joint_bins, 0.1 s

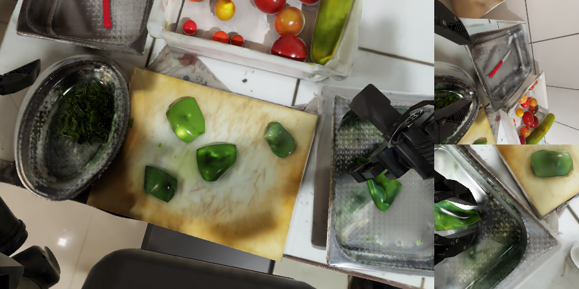R joints 78 -123 -61 -114 -85 66 0, 358 -273 10, 0 1 -100, 83 -56 0, 53. L joints 3 7 48 -130 -31 47 -91, 374 444 134, 76 -30 -58, -37 -93 1, 103. Camera 168 5 770, 19 5 -98, 27 -96 0

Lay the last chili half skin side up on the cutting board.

129 128 128 128 128 128 128 111 128 128 128 128 128 128 128 255
